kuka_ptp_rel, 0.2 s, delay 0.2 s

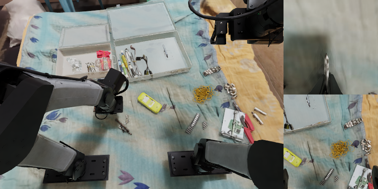R joints -13 76 97 -84 -5 -10, 271 -256 346, 47 -1 -88, -2 -100 0, 98. L joints -28 90 33 -21 -6 -28, 231 106 13, 24 0 -97, 1 -100 0, 5. Camera -41 3 629, 48 -4 -88, -5 -100 2

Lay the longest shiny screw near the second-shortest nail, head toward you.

L: PTP_REL {A1 0.01, A2 -0.23, A3 -0.28, A4 0.29, A5 0.12, A6 0.00}
L: GRIP(17.8)
